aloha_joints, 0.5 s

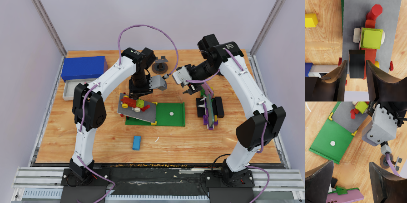R joints 20 97 105 -82 -43 -102, 302 -96 269, -5 71 -70, 80 45 40, 57. L joints -34 121 115 -81 3 54, 344 98 141, 2 -9 -100, -100 -4 -1, 26. Camera -196 -4 958, 52 2 -85, 1 -100 -2
[-0.591, 2.111, 2.010, -1.408, 0.057, 0.945, 0.28, 0.347, 1.695, 1.837, -1.432, -0.757, -1.775, 0.62]

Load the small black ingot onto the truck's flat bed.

[-0.641, 2.062, 1.954, -1.420, 0.024, 0.966, 0.00, 0.347, 1.695, 1.837, -1.432, -0.757, -1.775, 0.63]
